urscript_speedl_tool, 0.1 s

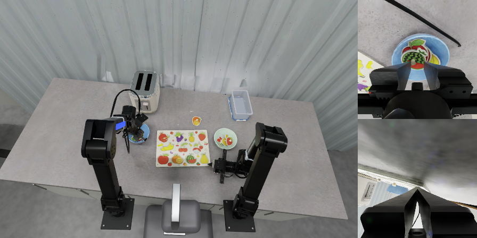R 189 1019 334, -79 54 29, -15 29 -95, 0. L -211 961 486, 6 96 26, -78 -12 61, 25. Camera 1037, 2 86 52, 100 -2 0

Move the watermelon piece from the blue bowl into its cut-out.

speedl(in_tool([0.002, 0.006, 0.001, -0.03, 0.01, 0.04]), a=5) # right
rq_move(255) # right
speedl(in_tool([0.020, -0.038, 0.001, -0.22, -0.17, -0.47]), a=5) # left
rq_move(189) # left
